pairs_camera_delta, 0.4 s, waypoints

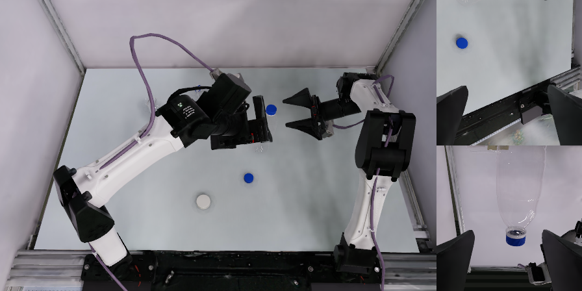R 211 -95 972, -89 21 40, 0 88 -47, 80. L 77 -19 793, 51 -3 86, 85 -13 -51, 90. Camera 959, -2 -52 -86

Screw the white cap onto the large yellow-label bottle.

R: position x=-9 y=-18 z=-52 rotation rx=+6.9 ry=-0.3 rz=-8.9 grip=-1 | L: position x=-24 y=-38 z=+34 rotation rx=-2.9 ry=-7.5 rz=-5.7 grip=+1
